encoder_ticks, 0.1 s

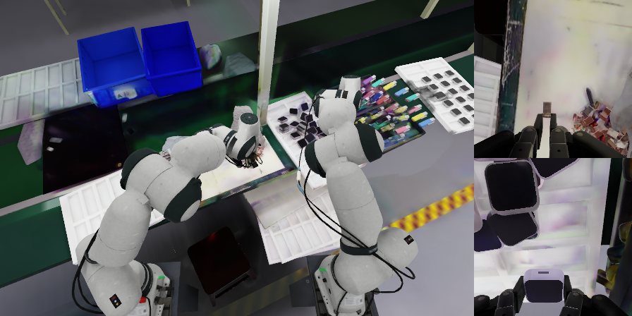R joints 26 54 -48 -88 26 106 -45, 586 -541 83, -37 -12 -92, 31 -95 0, 47. L joints -52 38 12 -100 -11 136 -153, 499 -55 72, -1 0 -100, 88 47 -1, 13. Camera -104 3 1147, 52 0 -86, -4 -100 -2
2343,2662,1501,1049,2344,3251,1534,47,1460,2476,2180,910,1923,3600,303,13

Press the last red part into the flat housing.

2345,2658,1502,1047,2345,3253,1530,8,1460,2476,2180,910,1923,3600,303,0
